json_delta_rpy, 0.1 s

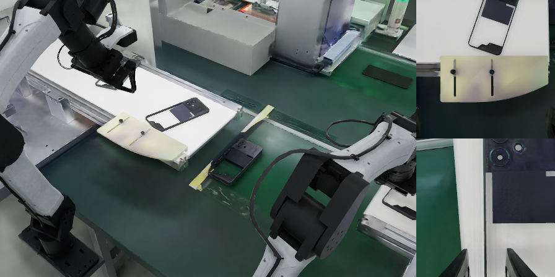R 507 -326 144, 45 -4 -89, -9 -100 0, 30. L 273 270 300, 46 -1 -89, 0 -100 2, 98. Camera -214 -358 822, 59 44 -67, 60 -80 0

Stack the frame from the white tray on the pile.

{"right": {"position": {"x": 0.2, "y": -0.1, "z": -1.8}}}
